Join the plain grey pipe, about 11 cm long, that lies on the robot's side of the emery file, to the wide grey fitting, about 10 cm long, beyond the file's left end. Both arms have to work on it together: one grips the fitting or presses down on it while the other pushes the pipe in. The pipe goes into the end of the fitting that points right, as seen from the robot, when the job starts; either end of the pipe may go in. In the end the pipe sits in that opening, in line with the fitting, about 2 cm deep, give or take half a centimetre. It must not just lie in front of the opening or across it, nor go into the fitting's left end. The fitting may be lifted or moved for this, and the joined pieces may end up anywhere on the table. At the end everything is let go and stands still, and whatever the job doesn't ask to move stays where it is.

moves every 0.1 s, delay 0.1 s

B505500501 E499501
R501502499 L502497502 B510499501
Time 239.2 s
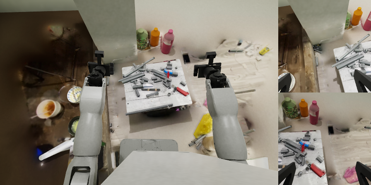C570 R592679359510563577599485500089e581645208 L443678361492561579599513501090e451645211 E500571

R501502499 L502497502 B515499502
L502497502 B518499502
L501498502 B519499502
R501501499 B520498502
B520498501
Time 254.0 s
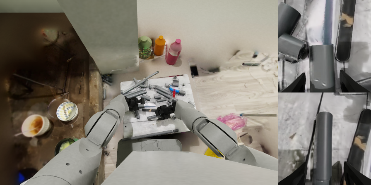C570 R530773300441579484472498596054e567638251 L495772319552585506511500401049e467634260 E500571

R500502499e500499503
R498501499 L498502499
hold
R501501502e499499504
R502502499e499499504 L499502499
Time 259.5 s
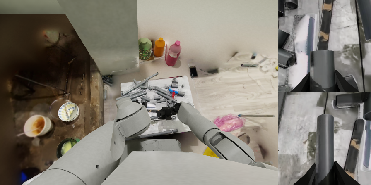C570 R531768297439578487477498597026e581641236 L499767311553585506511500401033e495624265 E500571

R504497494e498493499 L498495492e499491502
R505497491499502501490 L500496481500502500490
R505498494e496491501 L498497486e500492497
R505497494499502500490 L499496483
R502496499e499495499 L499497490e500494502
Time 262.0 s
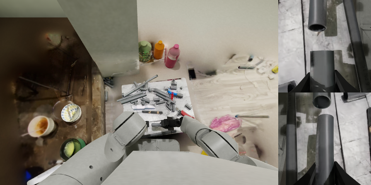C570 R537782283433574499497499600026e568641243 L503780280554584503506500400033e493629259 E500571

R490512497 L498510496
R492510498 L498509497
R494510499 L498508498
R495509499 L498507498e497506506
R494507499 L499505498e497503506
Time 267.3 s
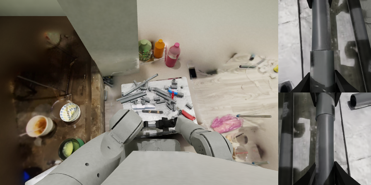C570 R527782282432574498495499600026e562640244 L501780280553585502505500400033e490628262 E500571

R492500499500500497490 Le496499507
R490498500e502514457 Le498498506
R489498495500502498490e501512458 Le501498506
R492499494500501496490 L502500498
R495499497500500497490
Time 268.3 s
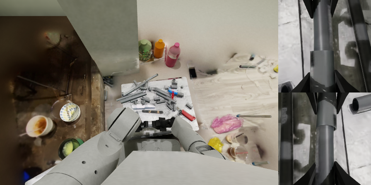C570 R523781281438578498495499600026e561644228 L501780280553584503505500400033e488628263 E500571

hold
R499504500 L499504500
R499507500 L500508500
R499508500 L501510499
R499508500 L500510499
R498506499 L499507498
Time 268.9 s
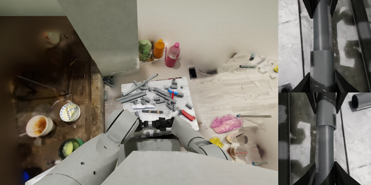C570 R523783282438578499496499600026e560643234 L501782281553585502504500400033e486629262 E500571

R498506499e492492529 L499506499
R498506502e495499518 L499508498
R498505501 L500507500
R498503504 L500505500
R499502500 L500503499
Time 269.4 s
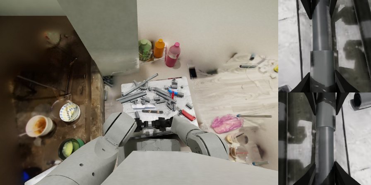C570 R523784282438578498495499600026e558640244 L501783281553585503504500400033e485631260 E500571

R499502498 L499502498
R499502499 L499502498
R499501500 L499502499
Re501502495 L499502499
Re501502495
Re501502495
hold
R500501500500500499519 L500501500500500500516
R500501500500500499519 L501501500500500500516
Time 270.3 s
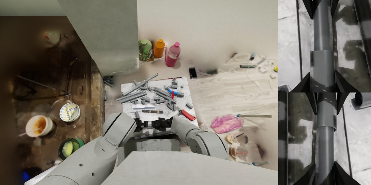C570 R523784282438578498495499600026e558639244 L501783281553585503505500400033e484631259 E500571

R500501500500500500518e503507483 L500501499500500500514
Re504507483
R501502499
R502504494
R503502498
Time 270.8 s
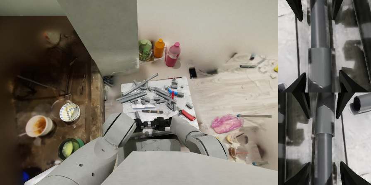C570 R521784281437578498495499600043e558641240 L500784280553585503505500400047e484631259 E500571

R501496502 L500497501
R499491507 L500493501
R499483502 L502482501
R501478489 L504473502
R501462492 L505462502499501498500
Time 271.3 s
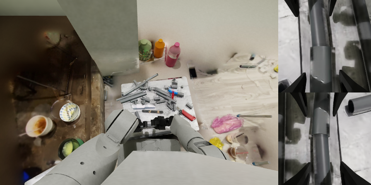C570 R521781283438578498494498600043e560643231 L500781280553585503506500400047e486628262 E500571

R500468500 L502468501500500500500
R499463503 L501467503500501499500
R500474499 L501473499501500501500
R498465505 L500469499499501500500e496468505
R499476497 L500474497500500502500e496471504
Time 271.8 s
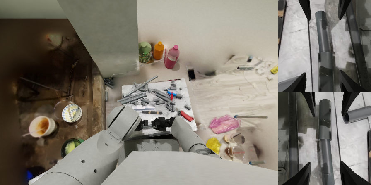C570 R522779281438578498495499600043e561645224 L501779282554584503505501400047e488627265 E500571

R497466504 L500470498499500499500
R499477497e505474504 L498476500501499501500
R498478502e505477503 L497479498
R503484496 L499481499
R503486503 L499487497
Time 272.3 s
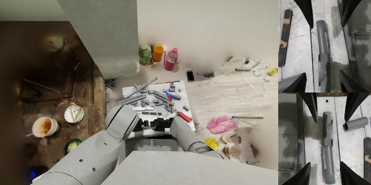C570 R521780280437578497495499600043e561645226 L502779282554584504506501400047e487627266 E500571

R501491503 L499493498
R500496501 L499497498
R499498500 L499499498
R499498500
R499498500
R499498500
R500498500
R500498500
R500498501
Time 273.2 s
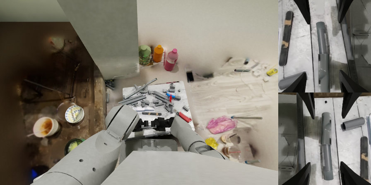C570 R521780282438578498495499600043e562644228 L502779281553584504506501400047e487627265 E500571

hold
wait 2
R500506499 L500506500
R500514499 L500513500
R501523499500500498509 L499525498
R498515509501500500509e488498546 L496519495
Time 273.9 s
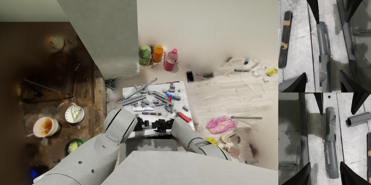C570 R524785278439579497496500600045e561643234 L503782282553585503504501400047e485629262 E500571

R494519510502500500505e491513525 L497526497
R496517506500500501500 L499519499
R498526500500500500505 L502524506
R500523494499499501505 L500518502
R499526497 L503522505
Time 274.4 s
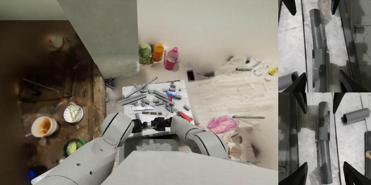C570 R522784282438579499496498600056e558639244 L500784280552585504505501400047e483631260 E500571

R499521498 L502518500
R499523499 L503521502500500499505
R499523499 L504521502500500499505
R499520499 L503518502e496518505
R499517499 L503516502e496515505
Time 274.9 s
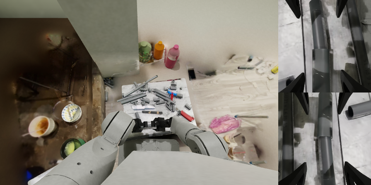C570 R522784282438578499496498600056e558639244 L500783280553585503505500400051e483630261 E500571

R499514499 L501513503
R500513499 L499513503
R500512499 L500511503
R500510500 L500509503
R500509500 L499509502
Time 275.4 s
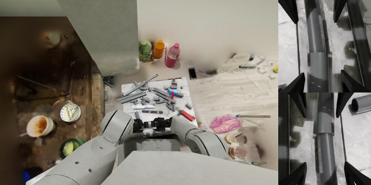C570 R522784282438578499495498600056e558639244 L502783279553585502505500400051e483630262 E500571

R500509500 L501508504
R500509500 L500509502
R500507500 L500506502
R500504500 L500504502
R500502500 L500502502
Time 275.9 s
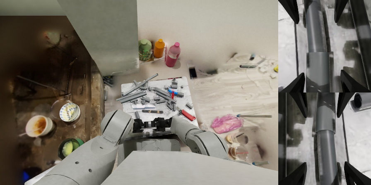C570 R522784282438578499495498600056e558639244 L502783279553585502505500400051e483630262 E500571

L500501502
L500501502
hold
hold
L499501502
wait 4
L500501502
L500501504
R500501500500500500460 L500501503500500500460
R500501500500500500460 L499502501500500500460
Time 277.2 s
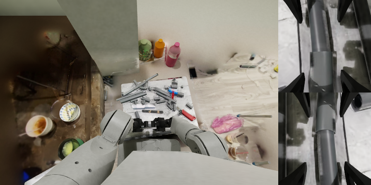C570 R522784282438578499495498600049e558639244 L501783281553584503505500400044e483630262 E500571

R500501500500500500460 L499502499500500500462
R500502500500500500475 L499501500500500500468
R500502500500500499475 L500501500500500500468
R500502500500500500475 L501501500500500500468
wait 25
R500501500500500500537 L500502500500500500528
R500501500500500500537 L500502500500500500528
